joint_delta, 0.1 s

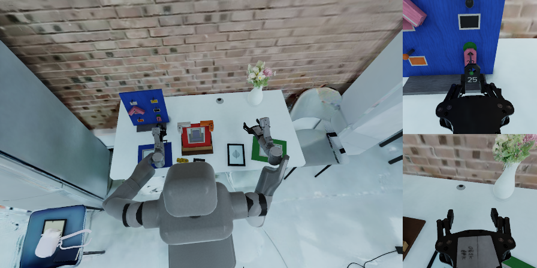R joints -5 14 32 -124 3 49 44, 465 -343 220, 94 21 -28, 22 -98 1, 70. L joints -21 38 53 -91 -47 -4 40, 575 208 60, 98 4 -18, 4 -100 -1, 25. Camera -121 -28 1220, 47 -2 -88, -7 -100 -1

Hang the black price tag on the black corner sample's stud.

L504504501494501497503475
